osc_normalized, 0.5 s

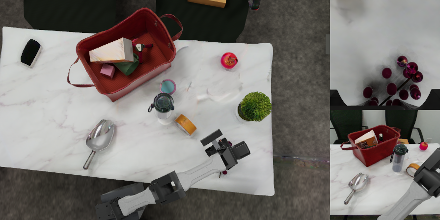R 78 -488 29, 17 -7 -98, 30 -95 12, 49. Camera 109 -229 1534, 16 -4 -99, -25 -97 0

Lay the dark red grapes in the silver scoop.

[0.136, 0.343, 0.442, 0.019, -0.001, -0.067, -0.17]
